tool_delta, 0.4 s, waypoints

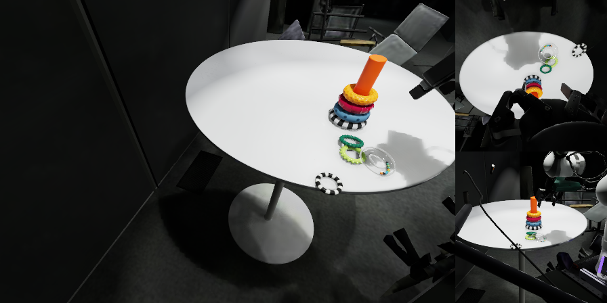R 410 242 392, -19 94 29, -94 -8 -34, 88. Camera 423, 0 73 68, 100 -1 0

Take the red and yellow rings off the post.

R439481629506491491500
